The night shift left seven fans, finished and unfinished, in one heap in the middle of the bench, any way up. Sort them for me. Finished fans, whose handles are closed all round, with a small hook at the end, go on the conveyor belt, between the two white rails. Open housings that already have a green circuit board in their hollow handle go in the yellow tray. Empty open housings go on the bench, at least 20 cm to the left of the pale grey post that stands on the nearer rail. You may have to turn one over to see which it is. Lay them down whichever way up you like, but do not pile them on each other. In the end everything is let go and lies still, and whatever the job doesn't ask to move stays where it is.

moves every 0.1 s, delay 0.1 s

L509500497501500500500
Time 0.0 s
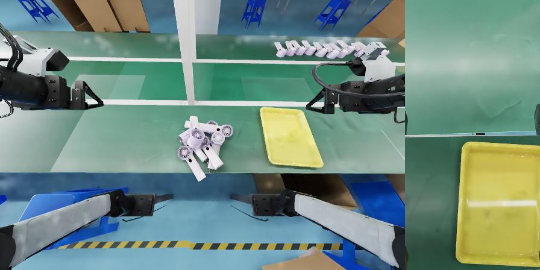C563 R595570308501589546600499500098 L417571310502589545600498500098

L517500494502500501500
L528505492502501501500
L533507491502501502500
L534510492501501503500
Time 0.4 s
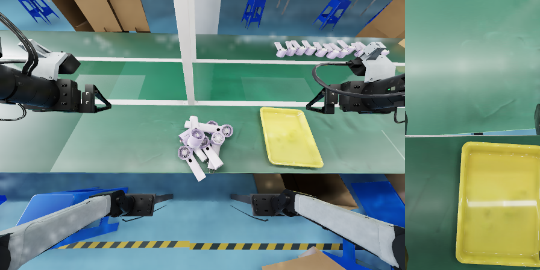C563 R595570308501589546600499500098 L424572308503589545600498496098

L533512495500500503500
L531514497499500504500
L530515498498499505500
L529516499498499505500
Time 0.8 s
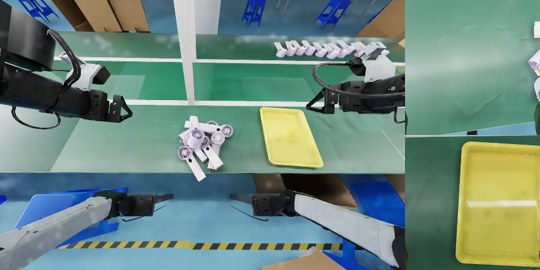C563 R595570308501589546600499500098 L438577306505590543599501488098

L529518500497499506500
L529521501496500506500
L530521500496500507500
L530519499497500507500
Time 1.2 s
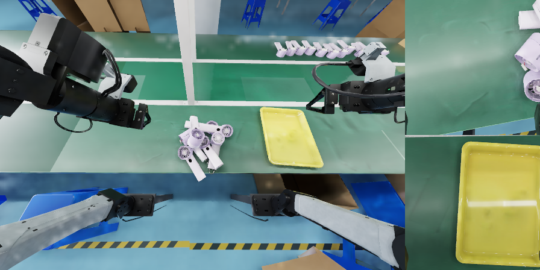C563 R595570308501589546600499500098 L451582305503592539598505481098

L531517498498501507500
L531516498498501507500
L531515498498501506500
L532513499499501506500
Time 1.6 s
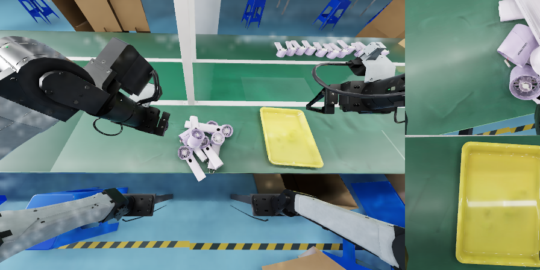C563 R595570308501589546600499500098 L463588303500594535596509474098

L533509501500501505500
L535506501501502504500
L534507501501502504500
L534510500500503505500
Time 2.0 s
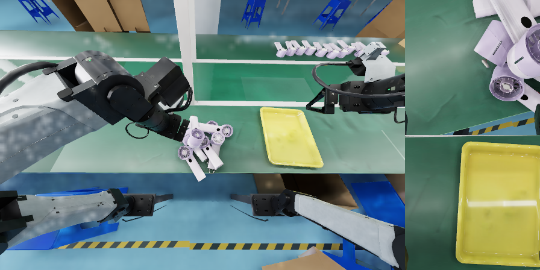C563 R595570308501589546600499500098 L476593302498595533594513468098

L533511499499503506500
L534512499499503506500
L532511498500502506500
L519507498500501505500
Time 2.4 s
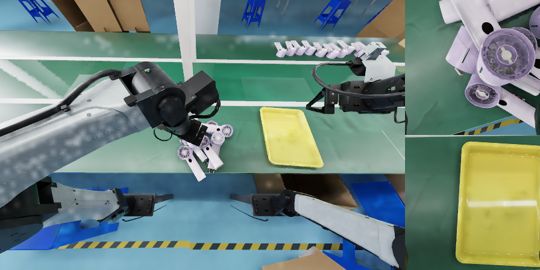C563 R595570308501589546600499500098 L490598301497595530591515461098

L514506499501499505500
L512504500501499504500
L513504500501499504500
L509505499500499505500
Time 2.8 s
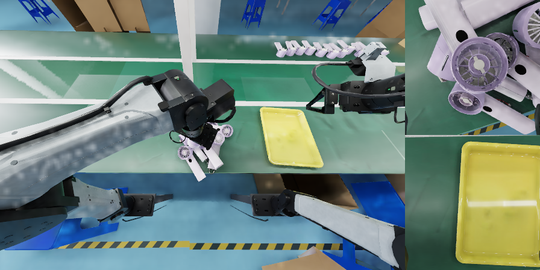C563 R595570308501589546600499500098 L497600300497595530590516460098

L506505498500499504500
L504503500501498504500
L503503499501498504500
L504502500501499504500
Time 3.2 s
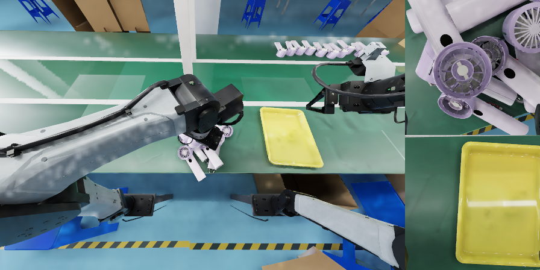C563 R595570308501589546600499500098 L501602300497595530590516459098

L503503499501499504500
L498504499500499505500
L494505498500499506500
L493504499500499506500
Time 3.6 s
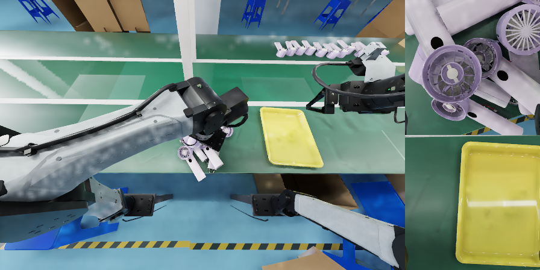C563 R595570308501589546600499500098 L504603299496595530590516459098

L492503499500499505500
L492503499500499505500
L493503499500499505500
L492503499500499505500
L492503499500499505500
L492503499500499505500
L493503499500499505500
L492503499500499505500
L493503499500499505500
L493503499500499505500
L493503499499499505500
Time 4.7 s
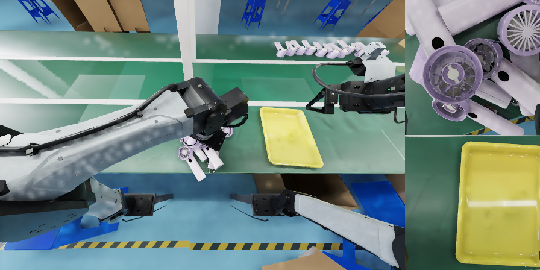C563 R595570308501589546600499500098 L503603299496595530590517459098

L493503499499499505500
L494503499499499505500
L494502499500499504500
L495501499500499504500
L495500499500499503500
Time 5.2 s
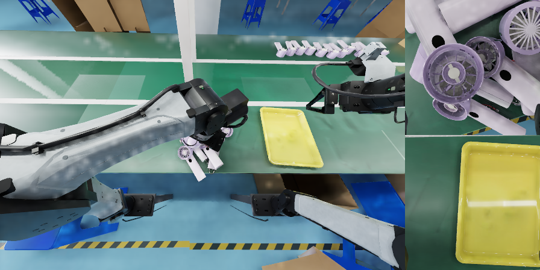C563 R595570308501589546600499500098 L503604299495595530590518459098

L495500499500499503500
L491507502500499504500
L487513504500499504500
L484523507499499504500
L483526510500499503500
L487524513
L492521513
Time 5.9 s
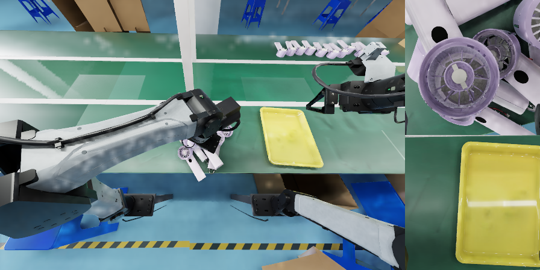C563 R595570308501589546600499500098 L499611299490596527589521460098

L497516512
L498514511502501499500
L498512510
L497513508
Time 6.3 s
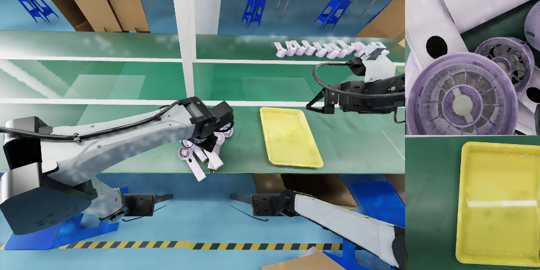C563 R595570308501589546600499500098 L498619303491596528590520461098

L496513505
L495512504
L495509503
L495507502
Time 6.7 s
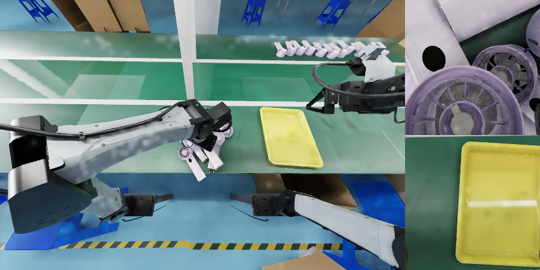C563 R595570308501589546600499500098 L498621304492595529590519461098

L495506501499501502460
L494506501499501503460
L494506500499501503460
L497506498498501502460
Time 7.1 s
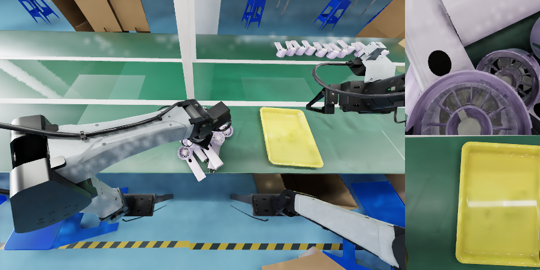C563 R595570308501589546600499500098 L498621305492595530590520461063

L496506498498501502460
L496506498498501502460
L498501498498501501490
L499496499
L499487500499501500490
L500478501
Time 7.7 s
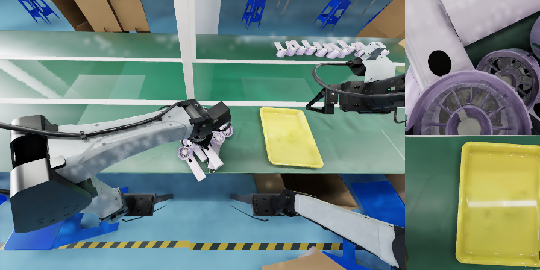C563 R595570308501589546600499500098 L498621305492595530590520461063

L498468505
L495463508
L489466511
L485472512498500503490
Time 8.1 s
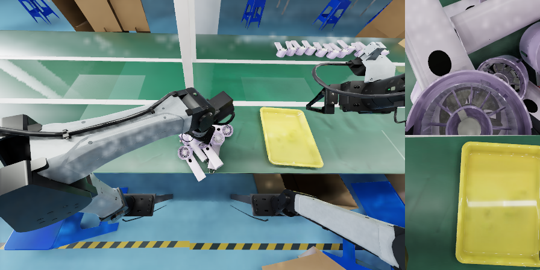C563 R595570308501589546600499500098 L500612308495595532590518461063

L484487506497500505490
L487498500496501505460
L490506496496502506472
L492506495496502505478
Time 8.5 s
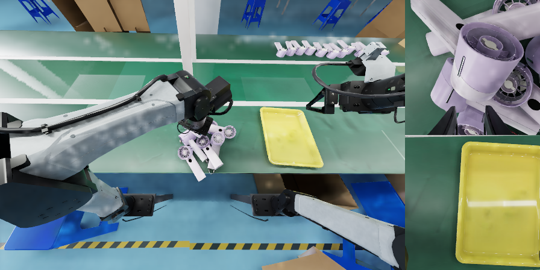C563 R595570308501589546600499500098 L497606311495595532591518462015

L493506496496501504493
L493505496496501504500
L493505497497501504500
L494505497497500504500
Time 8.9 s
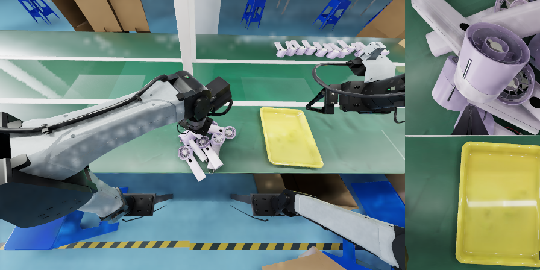C563 R595570308501589546600499500098 L497607311494595531590519461000

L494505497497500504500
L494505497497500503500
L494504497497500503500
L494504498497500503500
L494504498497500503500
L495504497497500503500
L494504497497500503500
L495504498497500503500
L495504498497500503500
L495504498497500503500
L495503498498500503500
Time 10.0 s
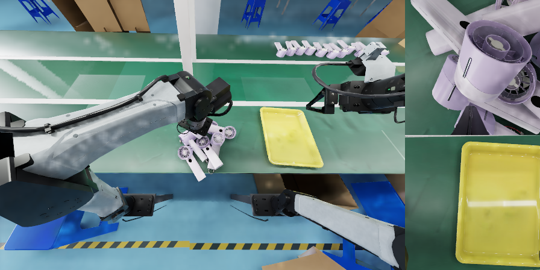C563 R595570308501589546600499500098 L497607310493595531590519461000

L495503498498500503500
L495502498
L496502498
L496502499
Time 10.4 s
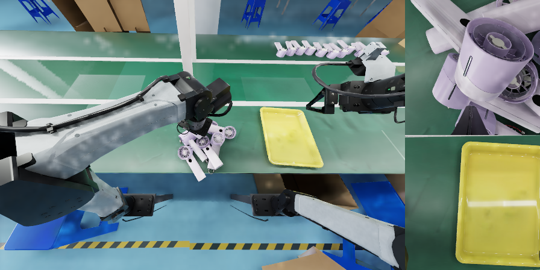C563 R595570308501589546600499500098 L496607310492595530590520461000

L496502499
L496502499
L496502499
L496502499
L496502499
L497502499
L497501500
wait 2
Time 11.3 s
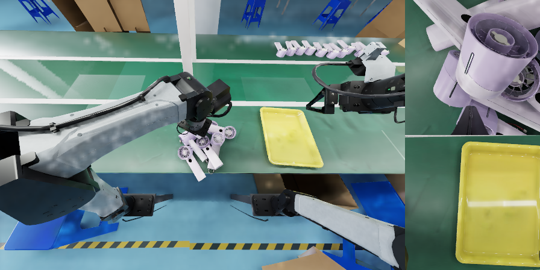C563 R595570308501589546600499500098 L495608310491595529590521461000

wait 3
L501491502500499498540
L503483504500497497540
L503477507498490494540
L501476507496484491523
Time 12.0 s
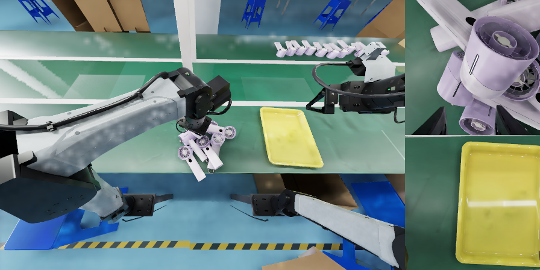C563 R595570308501589546600499500098 L496605311491595529590520462042

L497485508493479490515
L495492508490477490500
L496499509489476490500
L498503510489476489500
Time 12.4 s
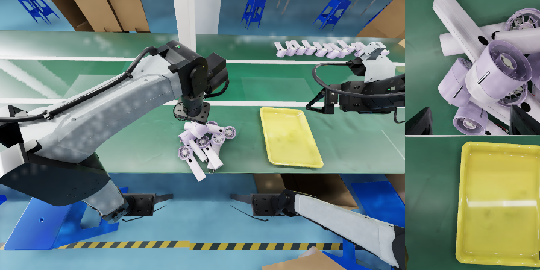C563 R595570308501589546600499500098 L495599317496597524597510479060

L498506509490476489500
L499507509490476488500
L501508510490476488500
L502508511491475487500
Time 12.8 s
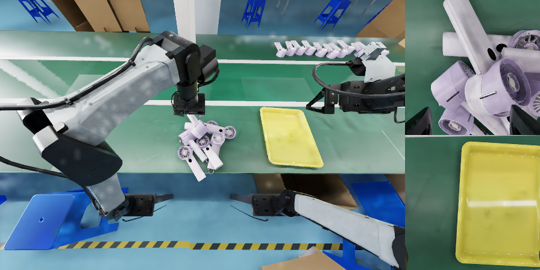C563 R595570308501589546600499500098 L493600321499599516600501499060

L503509512491475487500
L504509511491475487500
L505509514492476487500
L506509513493477487500
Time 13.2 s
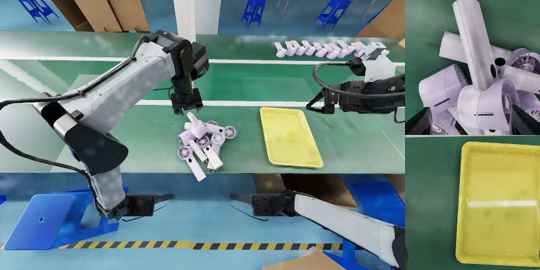C563 R595570308501589546600499500098 L491604327507599507596491527060

L507507510495482489500
L508506509497487491500
L508506508497491493500
L507508508497493495500
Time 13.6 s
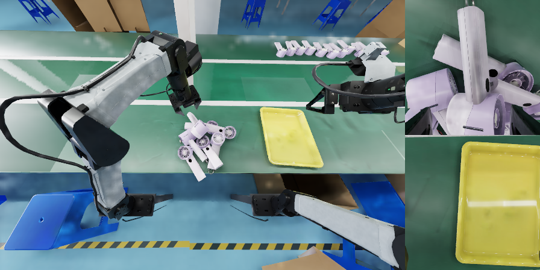C563 R595570308501589546600499500098 L490606330513599505589486543060

L506508509498494496500
L505505508499495496500
L505504504499496496500
L504504501499497497500
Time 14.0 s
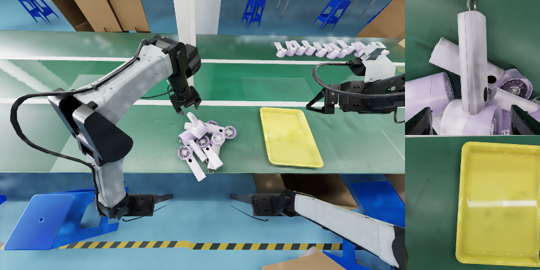C563 R595570308501589546600499500098 L490609332514599503587486547060

L505504500499498498500
L504504499498498498500
L504504499
L504504499
L504504499
L504503499
L504503499
L504503499
L504503499
L503503499
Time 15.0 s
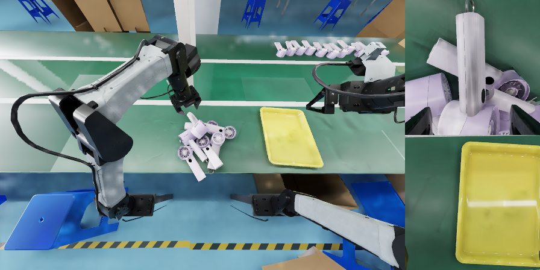C563 R595570308501589546600499500098 L491609332515599503586485549060

L503503499
L502502499
L502502500
L502502500
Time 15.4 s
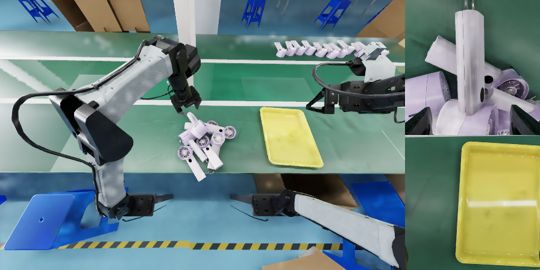C563 R595570308501589546600499500098 L491609332516599502586485549060

L502502500
L501502500
L501502500
L501502500
L501502500
L501502500
L501502500
L501502500
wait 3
L502508499
L503516498
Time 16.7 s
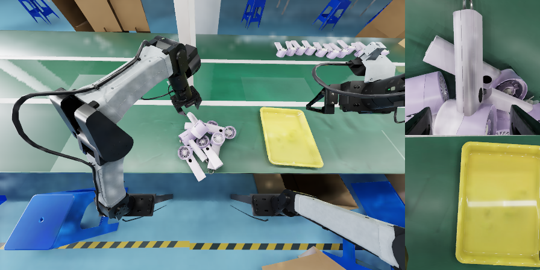C563 R595570308501589546600499500098 L491610332517599502585485550060

L505524498
L508525499
L510521503503501498500
L512518505504501497500
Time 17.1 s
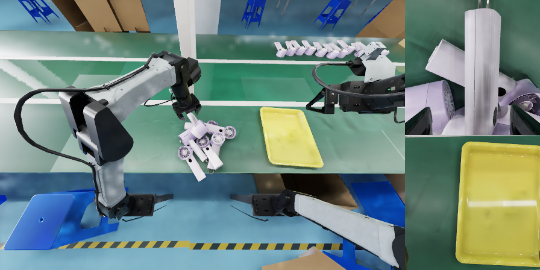C563 R595570308501589546600499500098 L491620331514599498585489551060

L512514505504501497500
L511515504504501498500
L510513503503501498500
L509513502503501499500
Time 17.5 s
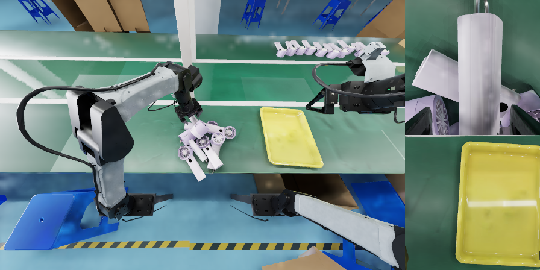C563 R595570308501589546600499500098 L492626332515599499585487551060

L508509502
L507508501
L506505501
L504503500
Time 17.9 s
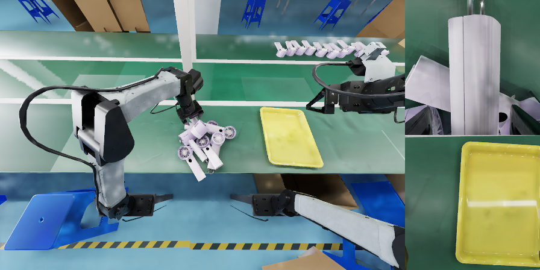C563 R595570308501589546600499500098 L494629332516599501585485551060

L503502499500501500460
L503501498500501500460
L503501498500501500460
L502501498500501501468
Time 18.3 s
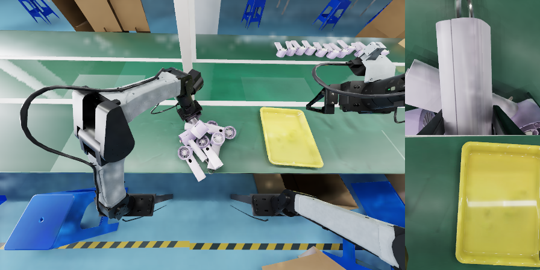C563 R595570308501589546600499500098 L494629333517599501585484551033

L502501498500501501468
L502501498500501501468
L503495499
L504489500501501500490
L503478502
L502468504
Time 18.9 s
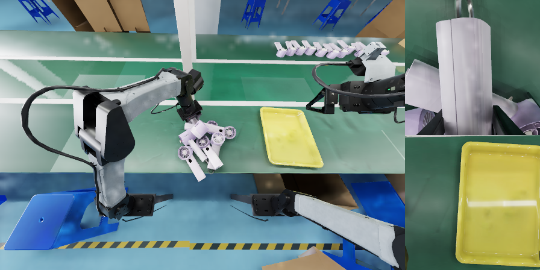C563 R595570308501589546600499500098 L494629333517599501585485551033

L497463507
L491465508
L489480501
L488494495497502503490
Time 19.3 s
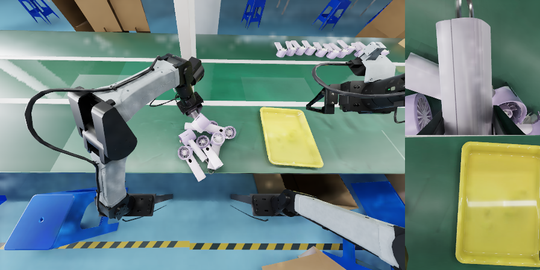C563 R595570308501589546600499500098 L495619336519598504584481550033

L492500491496502503490
L496500492497503502490
L498499494498502502490
L498498496
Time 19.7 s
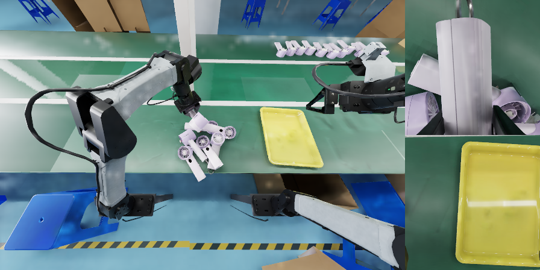C563 R595570308501589546600499500098 L493619336517598502584484551033

L499498496
L499497497
L499496497
L499496497
L499496497
L499496497
L499496497
L500496498
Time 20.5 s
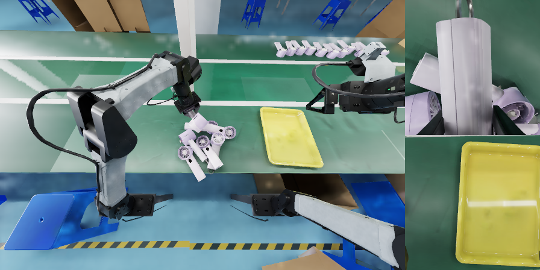C563 R595570308501589546600499500098 L492619335517599501585485551033

L500496499
L501496500
L501496501
L502496501
